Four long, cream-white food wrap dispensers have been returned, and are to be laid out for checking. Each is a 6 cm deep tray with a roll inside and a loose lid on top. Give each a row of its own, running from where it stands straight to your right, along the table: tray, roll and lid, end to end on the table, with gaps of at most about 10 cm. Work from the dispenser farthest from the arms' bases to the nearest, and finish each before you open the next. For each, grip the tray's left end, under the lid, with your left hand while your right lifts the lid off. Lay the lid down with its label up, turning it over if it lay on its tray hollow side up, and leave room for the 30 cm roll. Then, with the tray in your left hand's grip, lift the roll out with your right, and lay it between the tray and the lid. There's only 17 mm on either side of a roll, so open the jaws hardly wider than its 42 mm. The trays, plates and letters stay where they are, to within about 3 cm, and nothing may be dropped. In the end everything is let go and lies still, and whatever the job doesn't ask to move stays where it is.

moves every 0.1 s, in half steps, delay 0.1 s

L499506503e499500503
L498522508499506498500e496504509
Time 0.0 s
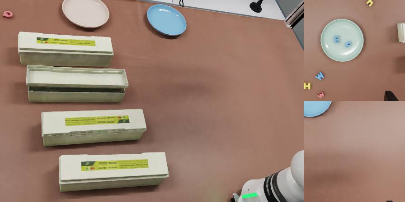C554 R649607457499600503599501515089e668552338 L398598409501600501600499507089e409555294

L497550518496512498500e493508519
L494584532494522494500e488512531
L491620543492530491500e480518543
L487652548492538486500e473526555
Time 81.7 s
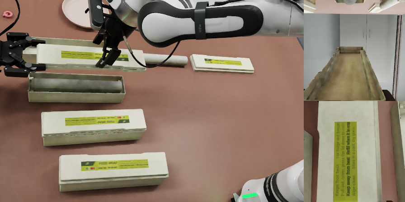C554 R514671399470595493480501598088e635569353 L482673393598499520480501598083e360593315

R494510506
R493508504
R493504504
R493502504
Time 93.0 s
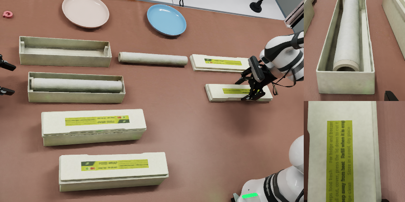C554 R678721432471596494482500598080e687566363 L459709389584551516519500402089e351600309

R500502504 L504496500
R500502500 L504496500
R499502498 L503498501
L503498501
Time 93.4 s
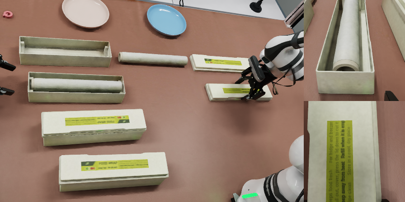C554 R679722433471596495481500598080e688567364 L459709388585551516519499402089e351600309

R498498497
R496498498
hold
hold
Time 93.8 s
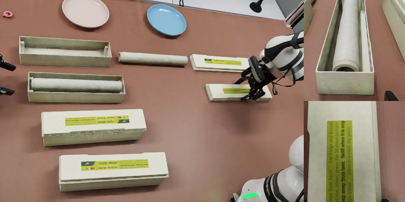C554 R679722433471595494480500598080e688567364 L459709388585551516519499402089e351600309

hold
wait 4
R500498500500500500514 L511504503
R500498500500500500510 L520510506
R500496500500500500510 L530516510
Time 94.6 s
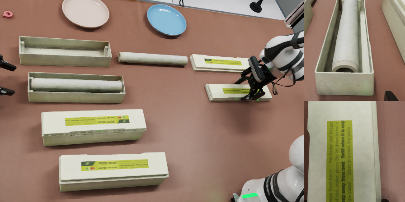C554 R679722433471595494480500598081e688567364 L460709388585550516519499402089e351601309

R500496500500500500508 L538524512
R499474498 L540528515
R499452498 L540530515
R496424498 L529524513
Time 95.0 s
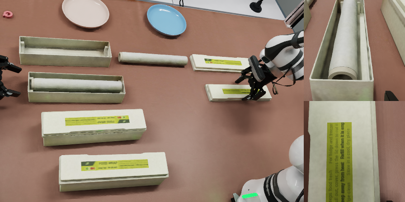C554 R679721434470595494480500598089e687566363 L465711389586549515519498402089e351605312

R494402494 L516518511
R481392488 L505514508
R468394482 L500512507
R446412474501504494500 L499510506503500505500
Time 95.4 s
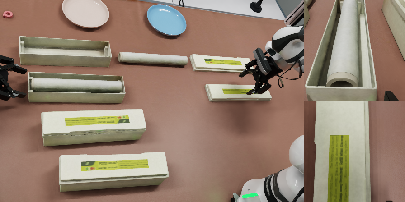C554 R677708435469595493478500598089e684561357 L467712390586549515519498402089e352607314

R430430466501504494500 L502510503503502505500
R415454461500504493500 L504510502
R407472461500504496500 L504508502
R404484463500506496500 L504506502
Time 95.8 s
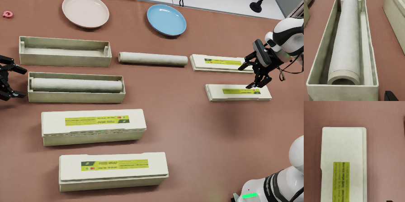C554 R667700433471596493478500597089e679557350 L467713390586549516518499402089e352607315

R404492467502506496500
R407496471504508495500
R408496473504508495500
R408496473505508497500 L499500498
